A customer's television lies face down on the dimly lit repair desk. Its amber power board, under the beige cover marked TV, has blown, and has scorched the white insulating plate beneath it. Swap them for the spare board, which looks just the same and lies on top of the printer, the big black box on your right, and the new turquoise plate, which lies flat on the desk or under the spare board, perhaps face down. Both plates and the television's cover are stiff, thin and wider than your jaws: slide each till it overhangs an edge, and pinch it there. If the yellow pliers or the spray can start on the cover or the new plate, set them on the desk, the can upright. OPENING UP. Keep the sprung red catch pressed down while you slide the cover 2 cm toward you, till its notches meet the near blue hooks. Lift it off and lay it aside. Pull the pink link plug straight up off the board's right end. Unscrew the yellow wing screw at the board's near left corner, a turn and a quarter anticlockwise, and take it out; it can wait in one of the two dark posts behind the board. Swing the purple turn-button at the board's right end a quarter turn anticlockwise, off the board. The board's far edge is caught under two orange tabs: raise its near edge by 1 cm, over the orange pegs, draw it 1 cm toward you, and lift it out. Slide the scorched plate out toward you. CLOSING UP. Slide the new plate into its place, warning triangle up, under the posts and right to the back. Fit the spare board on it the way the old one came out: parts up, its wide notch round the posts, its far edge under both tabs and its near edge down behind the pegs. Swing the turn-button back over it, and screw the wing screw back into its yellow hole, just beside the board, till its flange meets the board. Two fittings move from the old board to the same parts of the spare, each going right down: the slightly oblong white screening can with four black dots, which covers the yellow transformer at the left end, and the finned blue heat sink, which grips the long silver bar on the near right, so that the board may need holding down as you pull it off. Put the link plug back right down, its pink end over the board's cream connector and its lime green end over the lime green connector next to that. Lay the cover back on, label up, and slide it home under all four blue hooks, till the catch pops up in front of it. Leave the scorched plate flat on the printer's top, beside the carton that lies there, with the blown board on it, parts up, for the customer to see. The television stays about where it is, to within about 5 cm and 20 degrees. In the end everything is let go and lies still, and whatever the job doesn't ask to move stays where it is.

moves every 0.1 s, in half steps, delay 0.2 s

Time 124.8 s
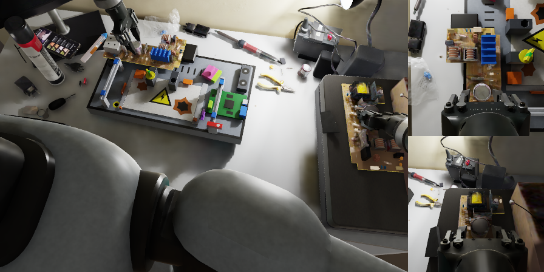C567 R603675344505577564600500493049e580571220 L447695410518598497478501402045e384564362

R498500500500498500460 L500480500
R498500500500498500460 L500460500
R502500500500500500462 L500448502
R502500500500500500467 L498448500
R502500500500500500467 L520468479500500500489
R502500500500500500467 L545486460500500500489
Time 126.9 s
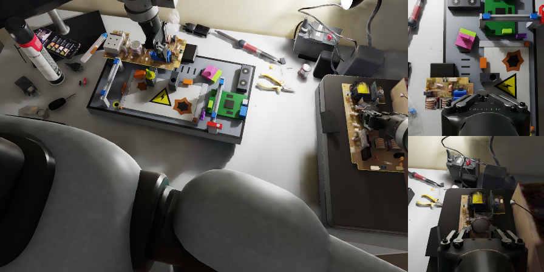C567 R603676344504577564600500494034e580571220 L472686389516599497478500402000e396556361

L500542502
L501532504e515512503
L498516502e512502499
L498514502
L498514502
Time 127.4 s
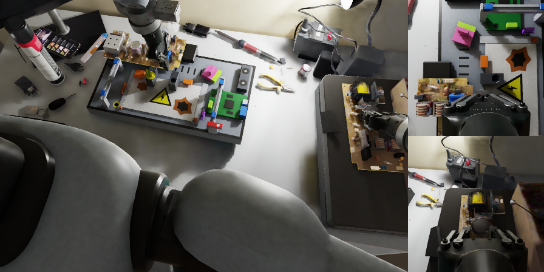C567 R603676344504577564600500494034e580571220 L472696389515599496478500402000e399562362

L500516500
L500514502
L500512502
L498512502
L498512502
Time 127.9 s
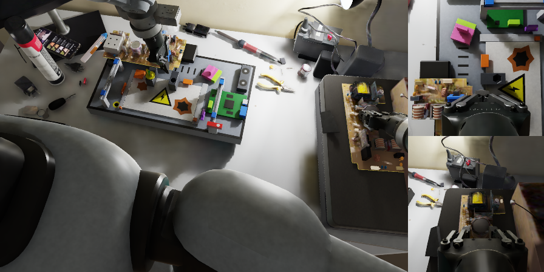C567 R603676344504577564600500494034e580571220 L472699389516599496478500402000e400564363

L498510502
L498504502
hold
hold
hold
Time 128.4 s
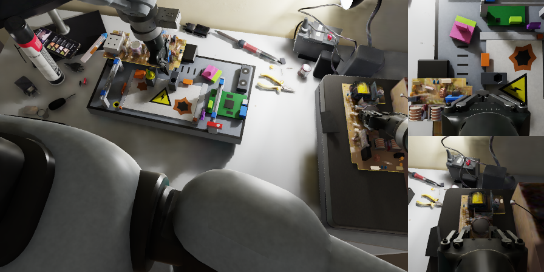C567 R603676344504577564600500494034e580571220 L471701389515599496478500402000e400565363

L500504502
L500510500
L500510498
L500510498
L500510500
L500508500
L500508500
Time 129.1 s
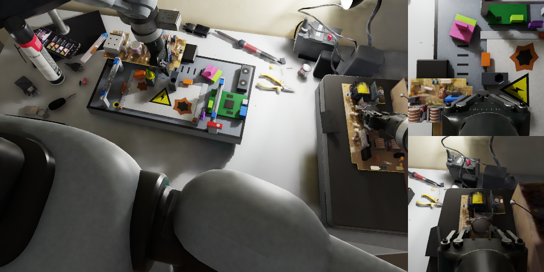C567 R603676344504577564600500494034e580571220 L472703389516599496478500402000e401566363

L500510500
L500510500
L500500500
hold
hold
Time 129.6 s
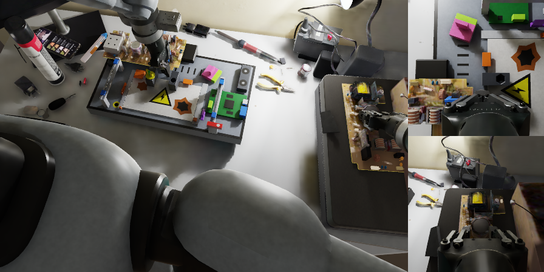C567 R603676344504577564600500494034e580571220 L472704389516599496478500402000e401567363

hold
L497500486
L495500475
L493502465
L491504465
L492508463
L491506459
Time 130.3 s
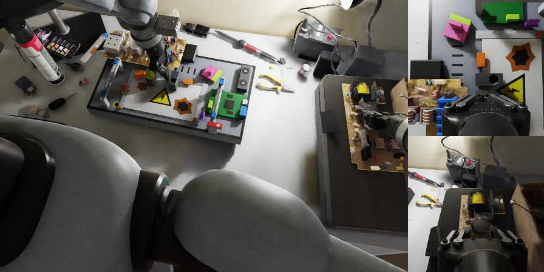C567 R603676344504577564600500494034e580571220 L471704385516599498478502402000e399566363

L488504453
L485502448
L487504448
L492502463
L493502469e505484497
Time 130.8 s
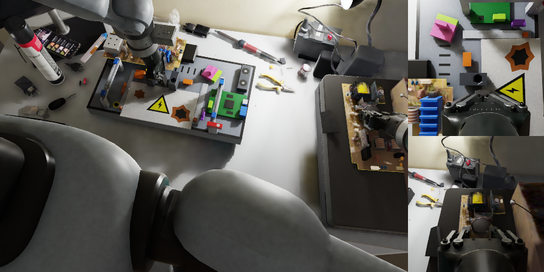C567 R603676344504577564600500494034e580571220 L469704378516599498478501402000e397564363

L493500479e511482496
L495500485
L495498487
L497502484
L497506484
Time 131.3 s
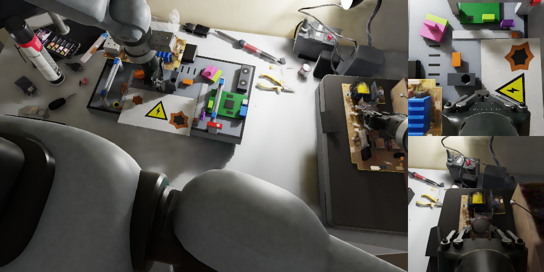C567 R603676344504577564600500494034e580571220 L468704373515599497478500403000e397562362

L496504482
L497502484e505490497
L497502484e507490496
L496506491
L496506493
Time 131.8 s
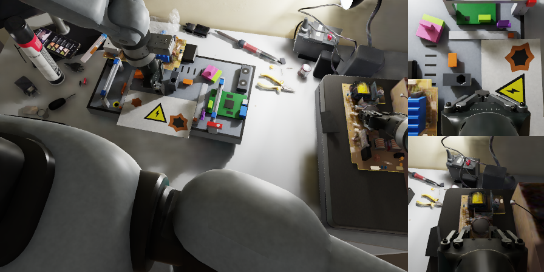C567 R603676344504577564600500494034e580571220 L468704372516599497478501402000e398561362

L496504493
L500500500
hold
hold
hold
hold
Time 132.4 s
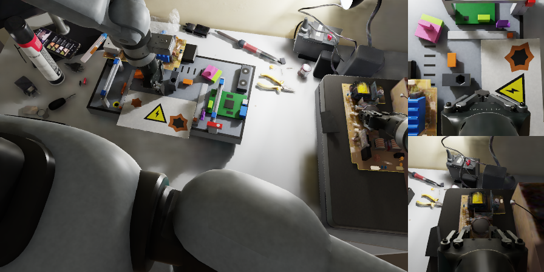C567 R603676344504577564600500494034e579571219 L468704372515599497478500402000e398561362

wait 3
R500480500
R500460500
R499442506
R499434513
R469454517
R441474519e493480497
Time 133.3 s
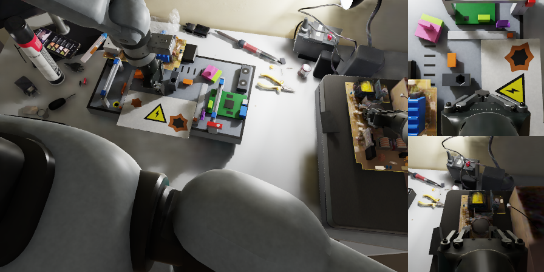C567 R602668343505578563600500493034e578569217 L468704372515599496478500402000e398561362

R426488520504500501490e497480505
R430490517
R428490515
R430488517
R428486519502500500490
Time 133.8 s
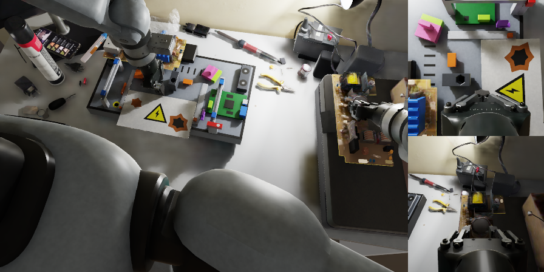C567 R588666345505577563600500491034e577567217 L468704372515599496478500402000e398561362

R426486520e507492515
R423486523e508490517
R426490518
R424490518502500500490
R426488518
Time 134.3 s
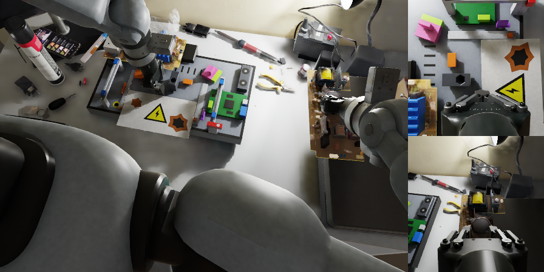C567 R571665348507577563599499490034e579568220 L468704372515599496478500402000e398561362

R422488519
R425490520504500501490
R428492519e517514533
R446516516e519516541
R461544510
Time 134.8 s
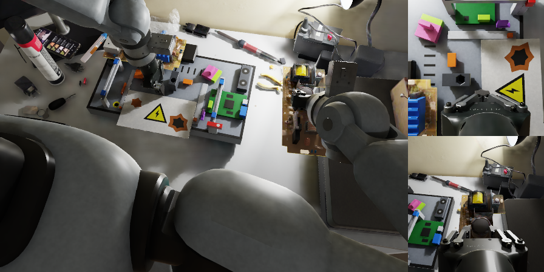C567 R555665351507577564599500489034e583572226 L468704372515599496478500402000e398561362

R475566505
R486572503
R500564500
R500564500
R498568502
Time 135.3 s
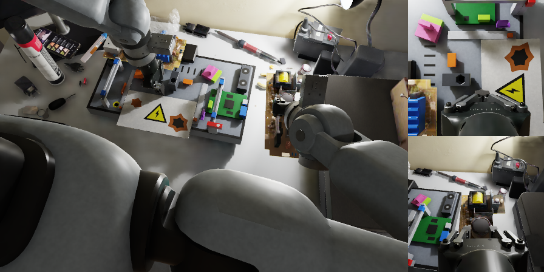C567 R551679352506577564600500490034e586578235 L468704372515599496478500402000e398561362

R498564502
R498564500
R500564502
R500560502
R500534502
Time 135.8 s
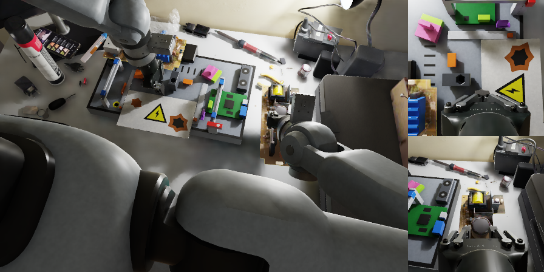C567 R551696352506577564600500490034e589585241 L468704372515599496478500402000e398561362

R501526504
R499526506
R497528505
R499522504
R499516504
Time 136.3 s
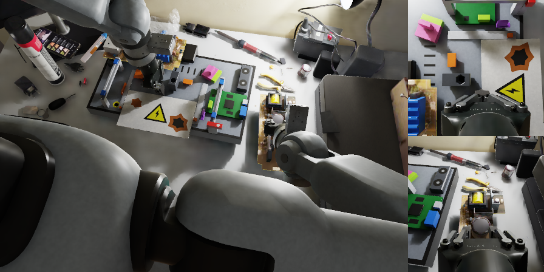C567 R551705352506577564599500490034e589591245 L468704372515599496478500402000e398561362

R499512504
R497508505
R497508505
R497508505
R497510505
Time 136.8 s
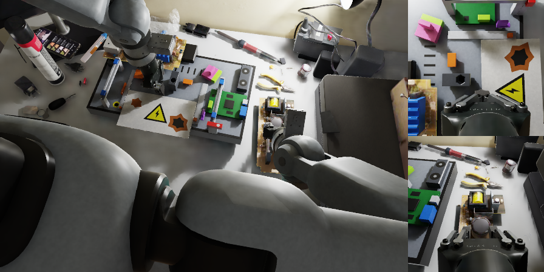C567 R551709352507577564599500490034e589594247 L468704372515599496478500402000e398561362

R497504507
R497498507
R497494507
R497494507
R497494507
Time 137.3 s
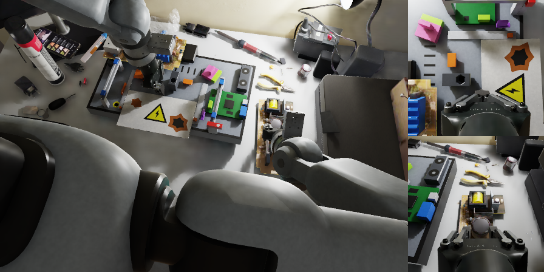C567 R551711352507577564599500490034e589595248 L468704372515599496478500402000e398561362

R497494505
R497496505
R498496502
R498498502
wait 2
R500504502
R500510502
R502514500
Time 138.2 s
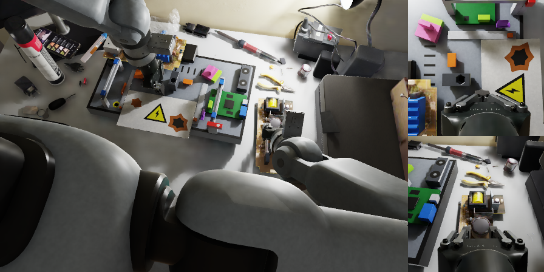C567 R551710352506576564600500490034e589595248 L468704372515599496478500402000e398561362

R501516496
R501518494
R501518496
R501514494
R500512492
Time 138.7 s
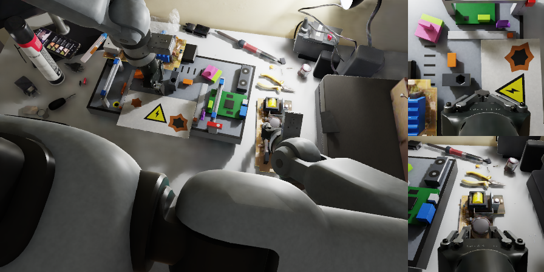C567 R551712354506576565599500490034e589597249 L468704372515599496478500402000e398561362

R500500500500500500490
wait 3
R500502498500500500515
R500502498500500500515
R500502498500500500513
R501504496498500500505
R501504496
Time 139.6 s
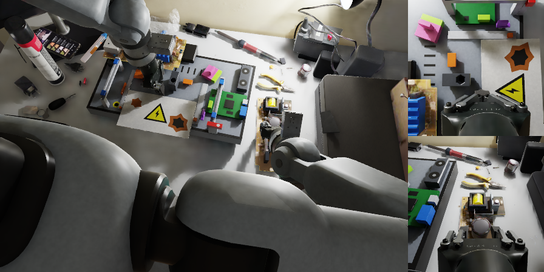C567 R551712354506575566600500490046e589597249 L468704372515599496478500402000e398561362

hold
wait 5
R500480500 L500486500
R500460500 L500470502
R497444507 L501458506
R497442507 L504458507
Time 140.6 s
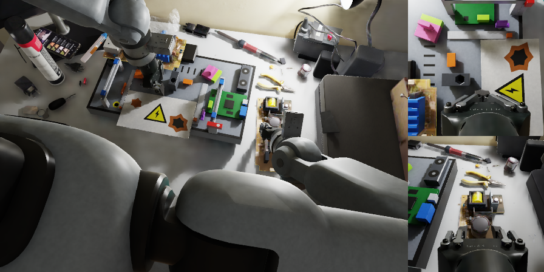C567 R551708353506576564599500490047e589593247 L468701372515599496478500403000e396557361

R472434482512480487493 L475438497
R446424458519460475493 L447418489
R424434432517452474487 L423422484e434416457
R425434434519452473491 L417442473e441422453
R429450444521456473491 L403470467
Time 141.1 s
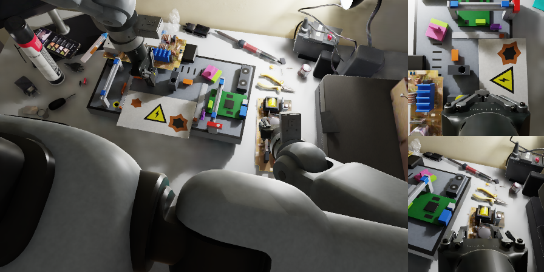C567 R543692348501567574598485512039e588584241 L459686371516599497478500402000e388548356

R430466451522460471495 L395488467
R432488468526464468500 L390498462
R432502478528466469500 L392498464e431468455
R431512482528464469500 L392498464e434470451
R437514483528466467500 L392498466
